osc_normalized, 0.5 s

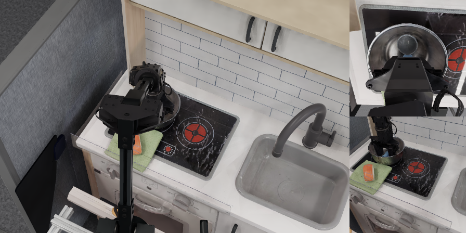R 326 124 92, 0 0 -100, 8 -100 0, 39. Camera -312 -254 1190, 49 25 -83, 47 -88 2

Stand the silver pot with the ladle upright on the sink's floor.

[0.032, -0.093, 0.293, 0.099, 0.001, 0.041, -0.42]
